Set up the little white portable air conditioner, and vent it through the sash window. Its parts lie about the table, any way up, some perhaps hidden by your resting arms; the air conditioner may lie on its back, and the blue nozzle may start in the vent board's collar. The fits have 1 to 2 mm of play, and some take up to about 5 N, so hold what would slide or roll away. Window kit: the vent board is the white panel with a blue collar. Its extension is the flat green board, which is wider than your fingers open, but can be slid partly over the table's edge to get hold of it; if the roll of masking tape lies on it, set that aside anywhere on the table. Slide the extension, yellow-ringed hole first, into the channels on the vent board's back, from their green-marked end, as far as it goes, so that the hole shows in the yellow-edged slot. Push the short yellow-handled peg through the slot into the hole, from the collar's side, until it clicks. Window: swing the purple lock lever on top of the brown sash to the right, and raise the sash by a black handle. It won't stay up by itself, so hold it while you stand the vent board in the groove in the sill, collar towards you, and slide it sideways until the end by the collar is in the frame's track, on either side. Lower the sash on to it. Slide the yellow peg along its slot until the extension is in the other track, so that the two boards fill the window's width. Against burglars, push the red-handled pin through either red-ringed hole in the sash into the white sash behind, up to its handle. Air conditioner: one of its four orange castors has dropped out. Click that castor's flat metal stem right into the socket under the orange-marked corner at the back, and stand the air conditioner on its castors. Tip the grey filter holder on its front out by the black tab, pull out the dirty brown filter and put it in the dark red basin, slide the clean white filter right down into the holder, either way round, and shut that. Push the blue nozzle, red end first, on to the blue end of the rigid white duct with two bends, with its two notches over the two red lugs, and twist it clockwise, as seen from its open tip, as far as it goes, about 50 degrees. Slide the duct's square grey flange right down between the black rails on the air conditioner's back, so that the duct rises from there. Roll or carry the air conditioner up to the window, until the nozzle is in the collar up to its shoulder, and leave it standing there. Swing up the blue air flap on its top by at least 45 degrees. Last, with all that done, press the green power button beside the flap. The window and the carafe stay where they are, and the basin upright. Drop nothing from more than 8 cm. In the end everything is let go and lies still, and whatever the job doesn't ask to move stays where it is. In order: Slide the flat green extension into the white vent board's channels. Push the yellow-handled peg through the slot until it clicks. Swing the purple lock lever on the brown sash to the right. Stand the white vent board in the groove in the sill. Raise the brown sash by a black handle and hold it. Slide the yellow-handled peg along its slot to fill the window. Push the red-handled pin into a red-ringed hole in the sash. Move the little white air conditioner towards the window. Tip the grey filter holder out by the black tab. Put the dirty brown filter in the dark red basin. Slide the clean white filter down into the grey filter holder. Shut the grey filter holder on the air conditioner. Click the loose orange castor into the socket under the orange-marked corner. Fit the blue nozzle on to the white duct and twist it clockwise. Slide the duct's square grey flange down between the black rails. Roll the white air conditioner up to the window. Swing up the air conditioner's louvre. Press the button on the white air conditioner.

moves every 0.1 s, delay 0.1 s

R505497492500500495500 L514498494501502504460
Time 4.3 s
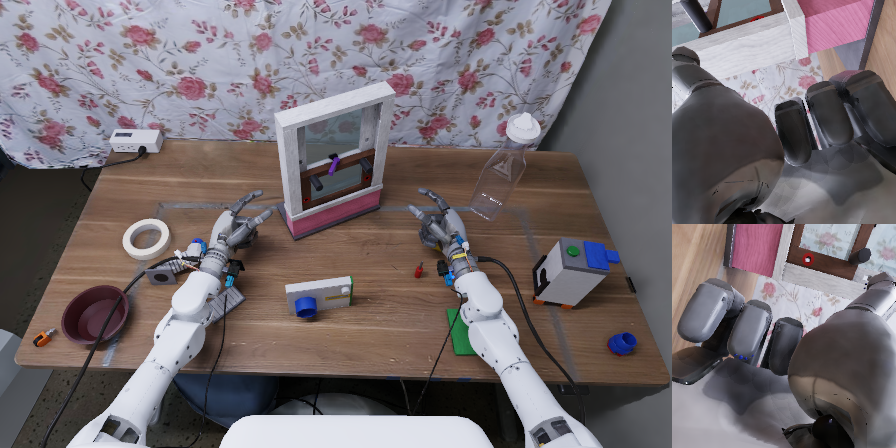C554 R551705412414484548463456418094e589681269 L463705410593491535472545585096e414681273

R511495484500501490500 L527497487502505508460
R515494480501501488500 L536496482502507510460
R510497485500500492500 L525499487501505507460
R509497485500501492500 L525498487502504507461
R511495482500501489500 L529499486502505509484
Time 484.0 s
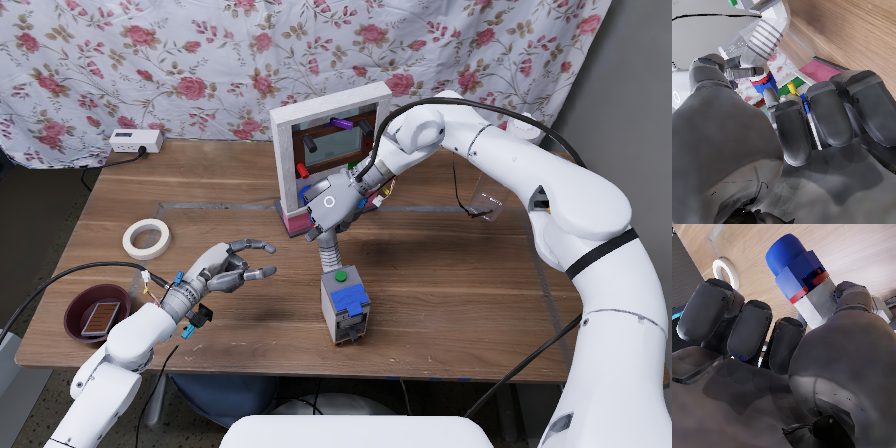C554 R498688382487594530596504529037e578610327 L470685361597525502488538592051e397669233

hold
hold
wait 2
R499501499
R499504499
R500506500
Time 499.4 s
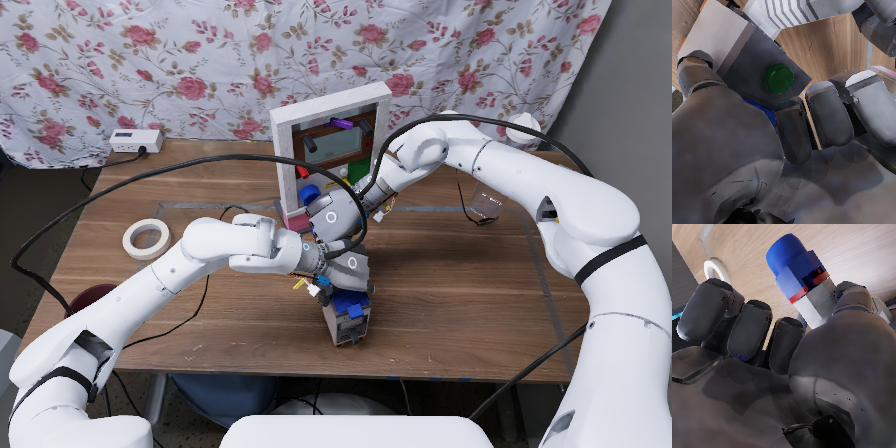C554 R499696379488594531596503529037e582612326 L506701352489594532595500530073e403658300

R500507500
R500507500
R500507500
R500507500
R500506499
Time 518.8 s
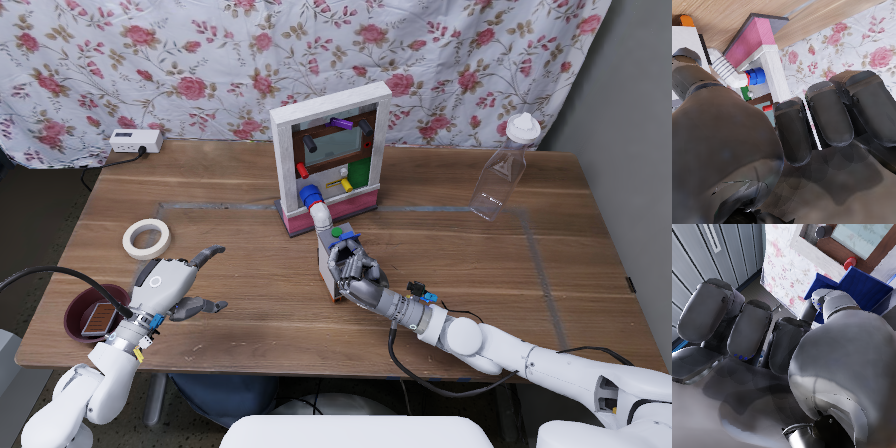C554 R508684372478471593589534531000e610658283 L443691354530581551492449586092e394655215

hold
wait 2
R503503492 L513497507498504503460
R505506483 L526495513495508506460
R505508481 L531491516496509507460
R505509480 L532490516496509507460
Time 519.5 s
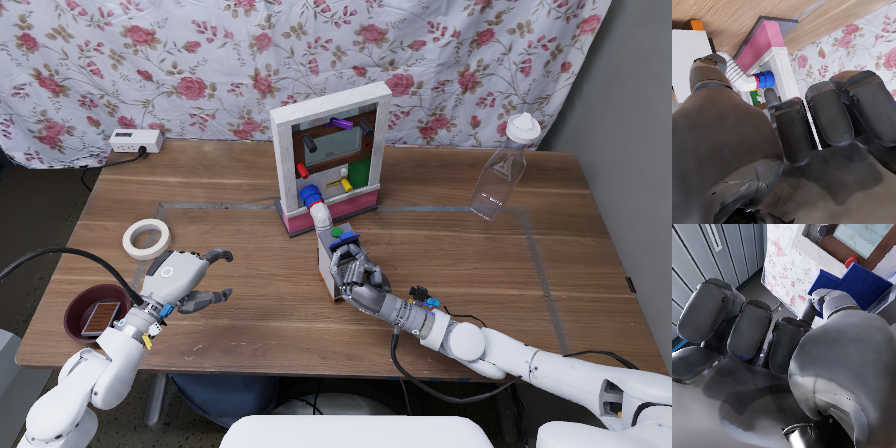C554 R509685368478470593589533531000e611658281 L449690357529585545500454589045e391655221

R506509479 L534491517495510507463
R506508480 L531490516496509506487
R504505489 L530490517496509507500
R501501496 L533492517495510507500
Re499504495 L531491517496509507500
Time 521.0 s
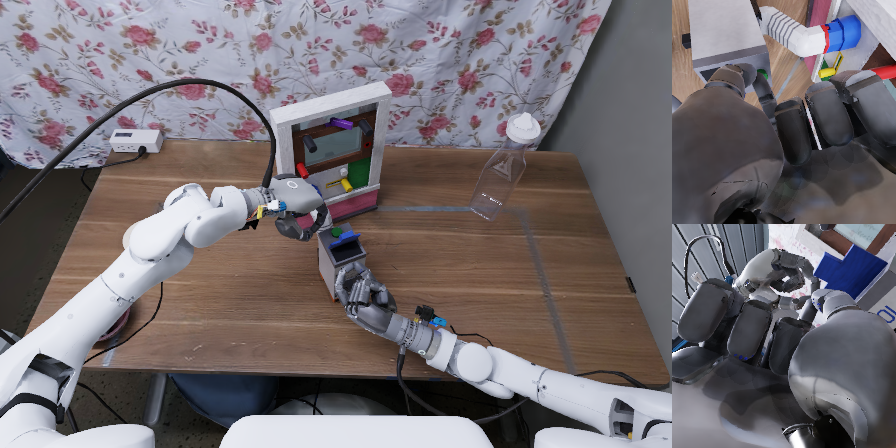C554 R511688361478470593589534531000e613659275 L493682378508599507551490585000e394655291

L515494510498504503500
Re499504495 L514497508498504504500
Re499505494 L515496508498504503500
L512497507498503502500
L509499506498502502500
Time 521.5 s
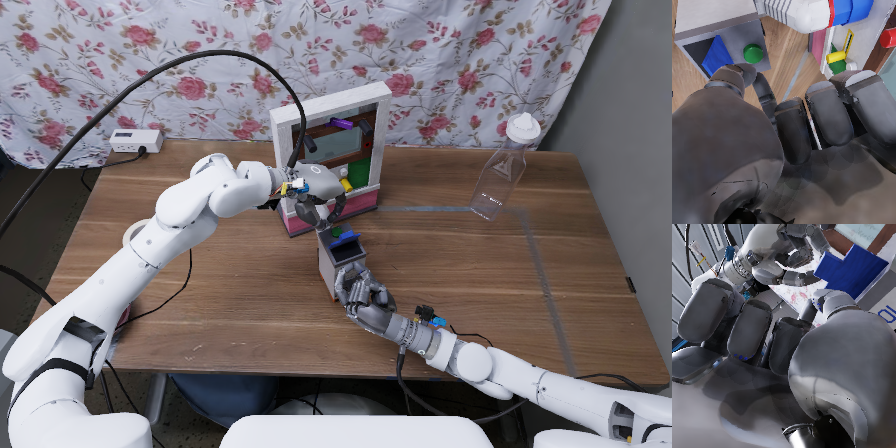C554 R511688361478470593589534531000e613660274 L500680382503600503558496582000e403654303

L508499505499502502500
L507499504499502502500
L506499504499502502500
L506500504498502502500
L505500503
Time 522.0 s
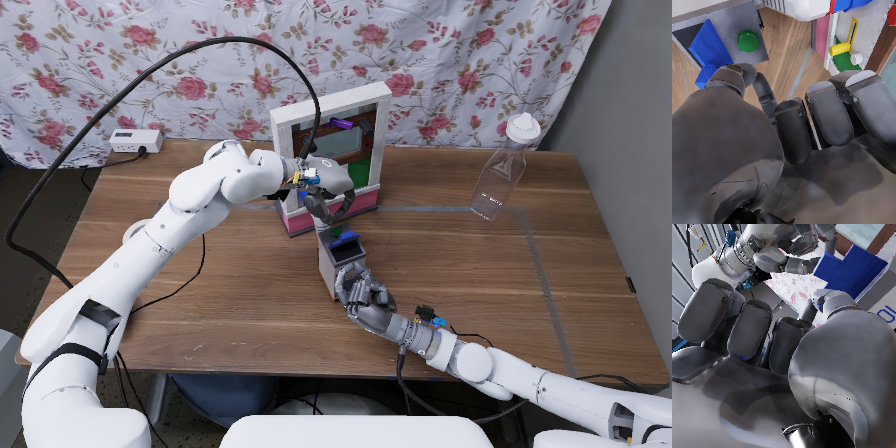C554 R511688361478470593589534531000e613660274 L504679383501600501561499580000e407652308

L503500502
hold
L499502500
L499502500
hold
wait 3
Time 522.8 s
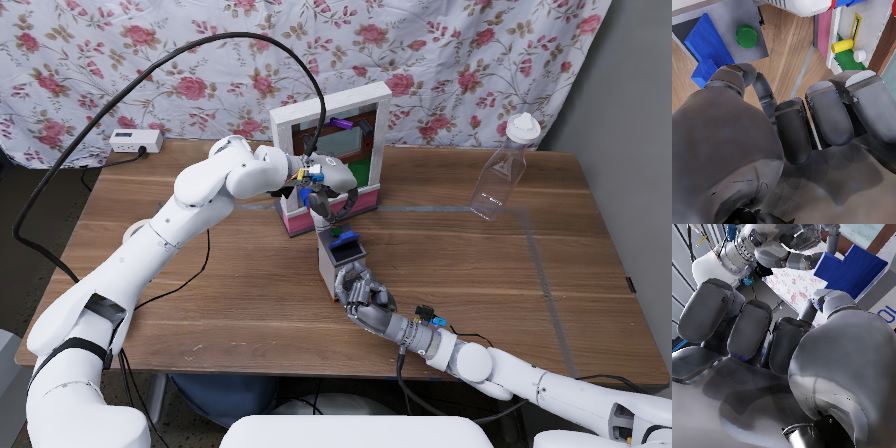C554 R511688361478470593589534531000e613660274 L505679384500600500561500579000e408652310

L500511500
L500522499
L500519497
L500518496
L500516499
L499519498
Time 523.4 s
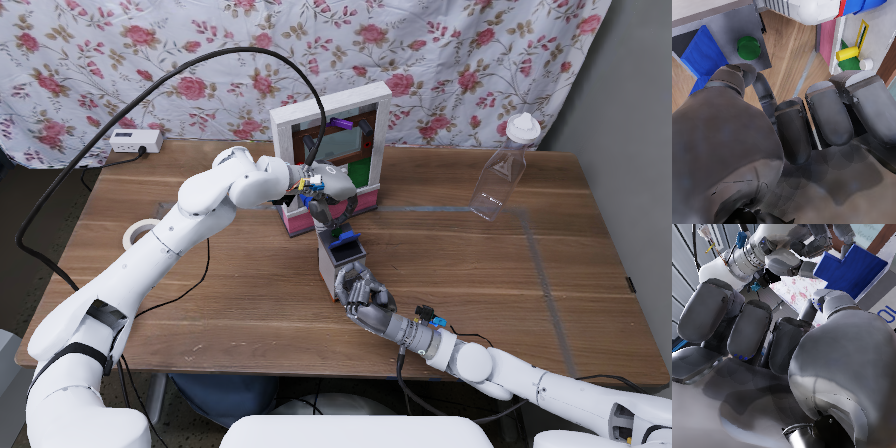C554 R511688361478470593589534531000e613660274 L505686384500600500561500579000e408654308

L500514497
L500510499
L500509500
L500508500
L500507500
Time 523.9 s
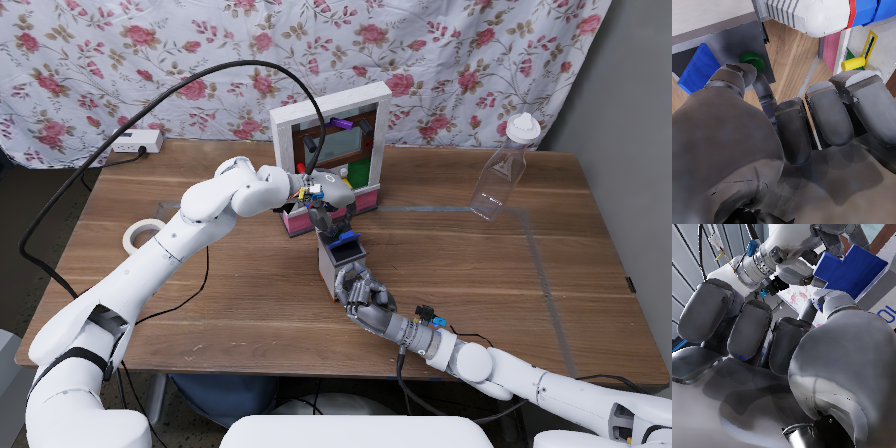C554 R511688361478470593589534531000e613660274 L505691384500600500561500579000e408655307

L499507502
L499507502
L499508502
L500506501
L500505499
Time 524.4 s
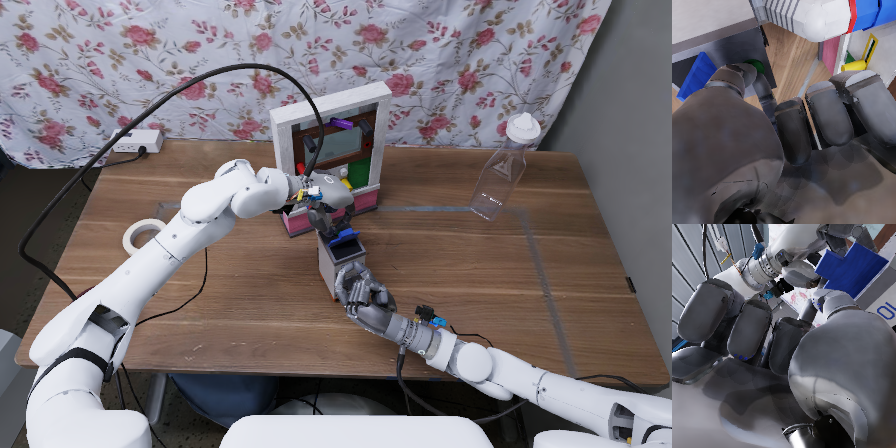C554 R511688361478470593589534531000e613660274 L505693385500600500561500579000e408655307

L499505499
L499505499
L499505499
L499505499
L499505499
L499505499
L499507499
L499508500
L499508500
L498508499
L498508498
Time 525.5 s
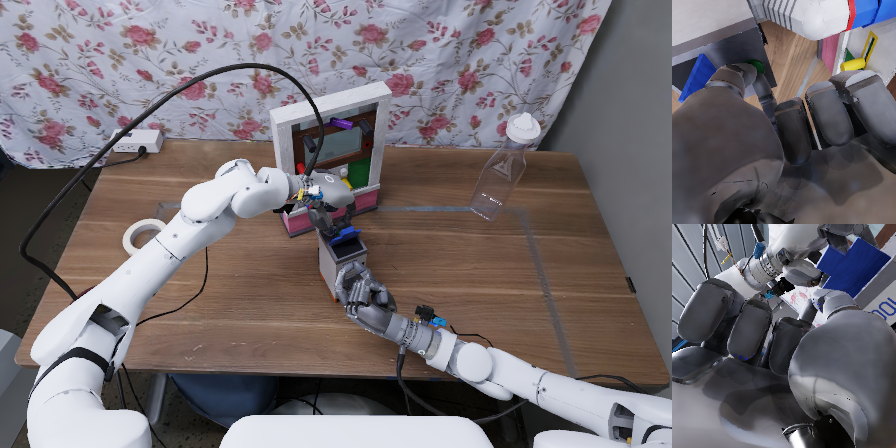C554 R511688361478470593589534531000e613660274 L505693386501600501561499579000e409655307

L498508498
L498508498
L498508498
L498508498
L498508498
L498501498
L498495498
L499485498
L500476499
L501467500
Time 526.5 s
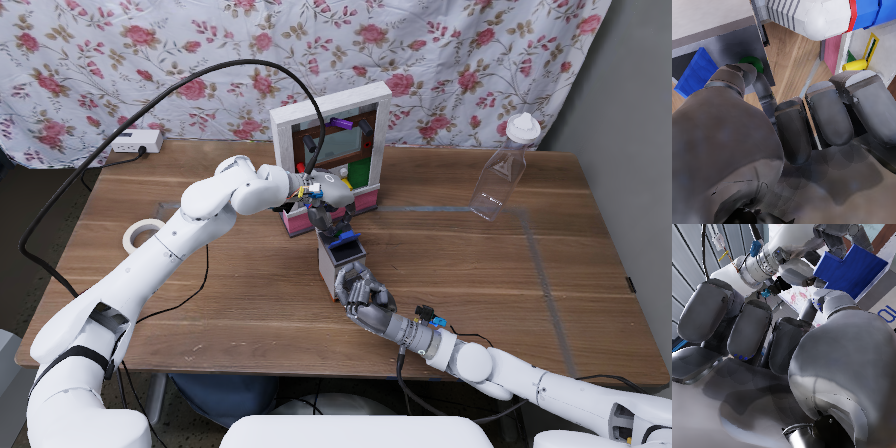C554 R511688361478470593589534531000e613660274 L504691385499600499561502579000e409654308

L502461499
L502472500
L502486501
L501497500
hold
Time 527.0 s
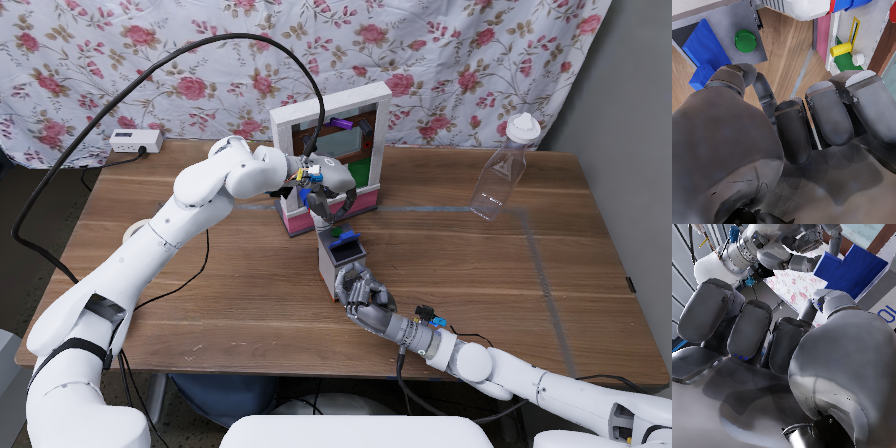C554 R511688361478470593589534531000e613660274 L505680384499600500561501579000e408651310

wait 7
R510499500500500500540 L489495491500500499540
R519498500500500500540 L478490483500500499540
R517499500500500500540 L480493490501499501540
R517500501500500499524 L479493489501499501524
R520499500500500499514 L476490483500500500514
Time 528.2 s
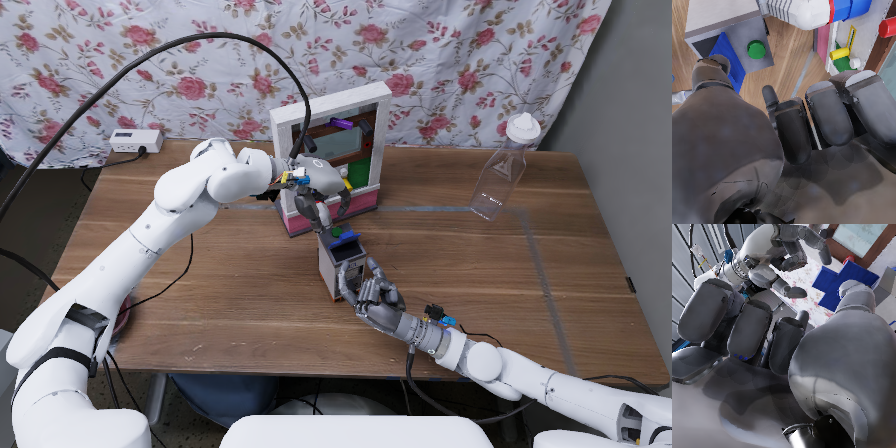C554 R516687361478470593588535532049e615658273 L499676379501600500561500579049e403651306

R517500501500500499505 L479493489500500501505
R515500500 L481494491
R516499500e503498493 L482493487
R517499501e504498492 L480492488
R512500501 L487496494
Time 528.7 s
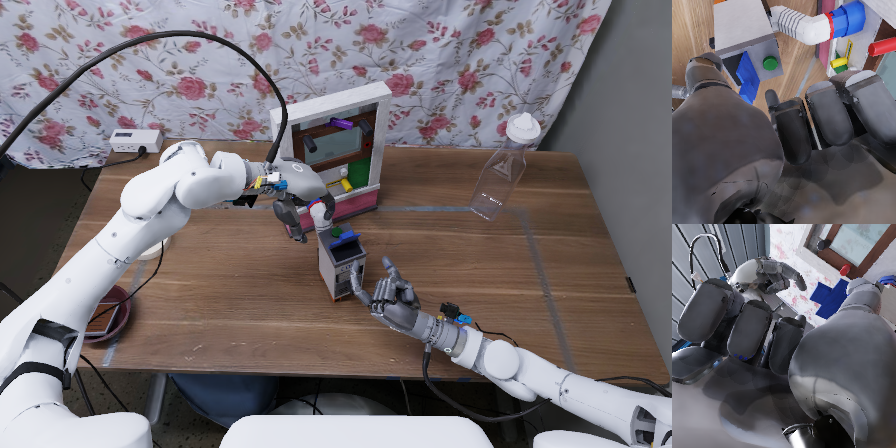C554 R523686361478471593588534532057e617656271 L490672373500600500562500579058e395648299

R509500500 L489498495
R510500500 L490498493
R510500500 L490497494
R508501500 L491497495
R507501500 L492497496
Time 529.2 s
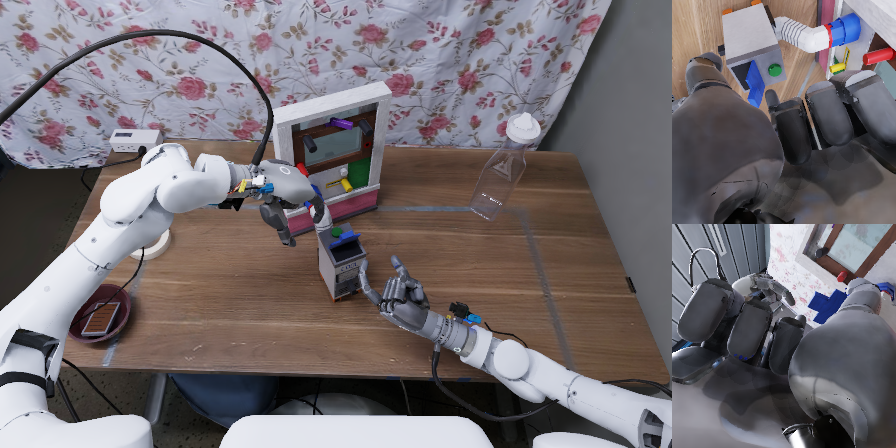C554 R527686361478470593588534532057e618655270 L485670370500600500562500579058e391646295

R507501500 L493498497
R507501500 L493498496
R507500500 L493498496
R505500500e500502495 L495499498
R503501500e499503495 L497500499
